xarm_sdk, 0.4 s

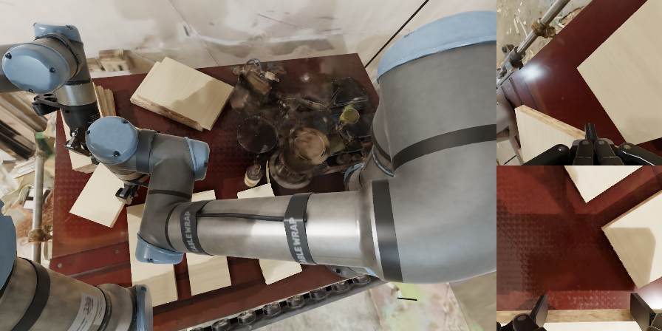R 322 177 82, 10 14 -99, -84 54 -1, 88. L 396 286 100, -56 16 -81, 70 -44 -57, 0. Camera 88 0 747, 31 -18 -93, -23 -97 11
right.set_servo_cartesian([322.3, 176.7, 81.9, -179.5, 9.8, -122.3])
right.set_gripper_position(850)
left.set_servo_cartesian([396.1, 286.2, 100.5, -144.9, 7.7, 63.4])
left.set_gripper_position(0)

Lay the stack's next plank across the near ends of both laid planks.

right.set_servo_cartesian([288.6, 173.5, 85.5, -180.0, 11.0, -128.1])
left.set_servo_cartesian([367.4, 265.5, 98.1, -144.8, 8.3, 57.6])
